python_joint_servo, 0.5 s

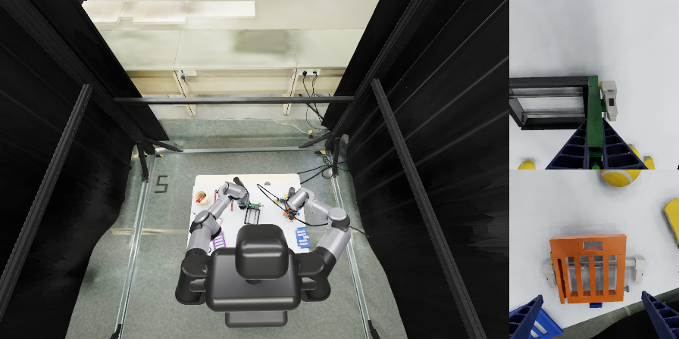R joints -60 -54 81 -80 -72 58 -111, 359 -278 70, 0 1 -100, 92 -39 0, 103. L joints -57 14 -44 -42 62 68 -15, 405 22 67, -6 -25 -97, 98 -20 -1, 13. Camera 40 -1 1440, 42 -1 -91, -2 -100 1
right.servo_j([-1.041, -0.943, 1.415, -1.392, -1.253, 1.019, -1.939])
right.gripper.move(0.103)
left.servo_j([-1.001, 0.245, -0.768, -0.727, 1.088, 1.181, -0.269])
left.gripper.move(0.013)

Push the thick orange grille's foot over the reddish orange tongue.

right.servo_j([-1.031, -0.926, 1.421, -1.367, -1.248, 1.005, -1.946])
left.gripper.move(0.000)
